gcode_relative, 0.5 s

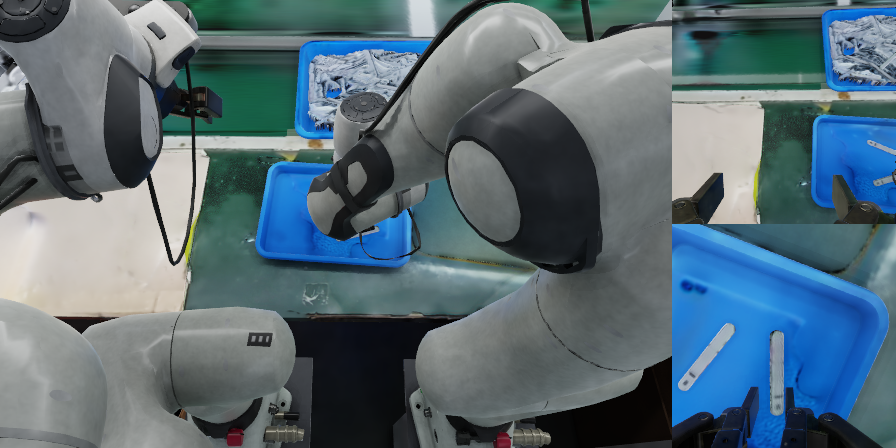R 345 -13 62, 0 0 -100, -96 -29 0, 26. L 344 258 385, 46 1 -89, 0 -100 -1, 88. Camera -119 16 923, 47 1 -88, 1 -100 -1

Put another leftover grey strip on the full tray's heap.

T1 G91 G1 X-0.1 Y-0.7 Z0.0 A0.0 B0.0 C0.0 S26.4
